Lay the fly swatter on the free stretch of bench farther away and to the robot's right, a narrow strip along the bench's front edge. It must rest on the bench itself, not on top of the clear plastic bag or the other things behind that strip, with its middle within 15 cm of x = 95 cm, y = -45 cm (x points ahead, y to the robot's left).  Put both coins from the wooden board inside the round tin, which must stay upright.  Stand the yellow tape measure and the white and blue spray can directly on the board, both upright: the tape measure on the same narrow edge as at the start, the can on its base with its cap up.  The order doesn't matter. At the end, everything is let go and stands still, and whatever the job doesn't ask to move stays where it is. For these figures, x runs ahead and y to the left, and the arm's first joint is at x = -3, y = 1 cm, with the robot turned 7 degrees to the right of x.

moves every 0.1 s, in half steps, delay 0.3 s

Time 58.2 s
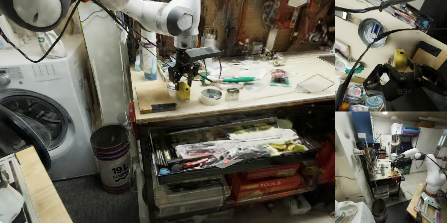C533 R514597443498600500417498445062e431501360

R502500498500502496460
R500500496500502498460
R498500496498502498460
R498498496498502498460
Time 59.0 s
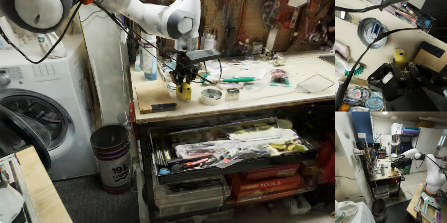C533 R515597443499600501416499445034e432501361

hold
hold
hold
R498482498
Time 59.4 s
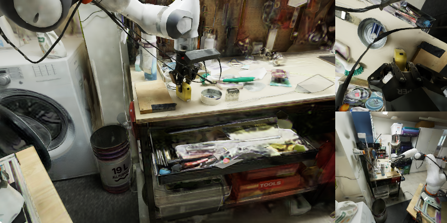C533 R515597443499600500416500445034e431501361

R498464498
R498432498
R498402498
R498414502
R496438506
R493468510
R493488512504498506490
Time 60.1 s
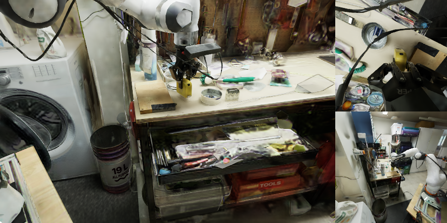C533 R515590441501600499416500445034e430499360

R495496512504500506490
R495494512504500506490
R497496510504498506490
R501496510
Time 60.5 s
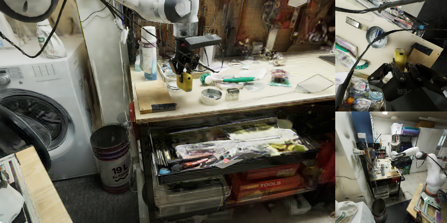C533 R515585441501600498416500446034e428497360

R502500508
R504504504
R504504502
R502504500
